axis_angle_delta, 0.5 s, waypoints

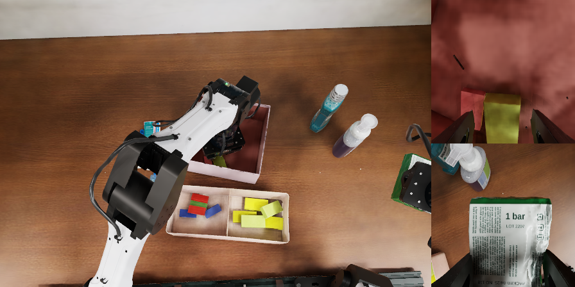R 184 -332 275, 42 -19 -89, -42 -91 0, 49. L 344 10 34, -6 10 -99, 29 -95 -12, 44. Camera 65 22 794, 37 -1 -93, -4 -100 -1

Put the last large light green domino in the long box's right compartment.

right rotation: 0.05 0.43 0.90 0.1; gripper: 3.6
left position: -0.9 0.2 -1.8; rotation: -0.51 0.86 0.00 1.8; gripper: 4.3
